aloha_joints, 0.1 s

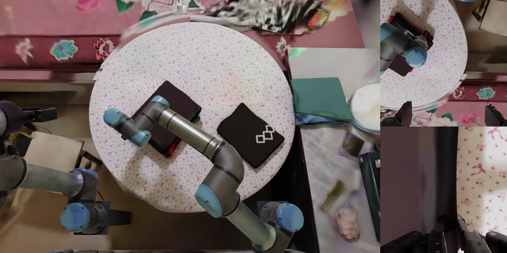R joints 143 -39 46 -97 -101 3, 418 247 123, 14 -11 -98, -77 62 -18, 19. L joints 0 -108 32 -15 -60 -89, 268 393 723, 49 -1 -87, -1 100 -1, 88. Camera -2 0 1355, 34 -2 -94, 0 -100 2
[0.001, -1.885, 0.551, -0.263, -1.053, -1.559, 1.00, 2.500, -0.681, 0.798, -1.689, -1.759, 0.053, 0.21]

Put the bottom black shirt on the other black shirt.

[0.001, -1.885, 0.551, -0.263, -1.053, -1.559, 1.00, 2.499, -0.681, 0.797, -1.687, -1.755, 0.052, 0.00]
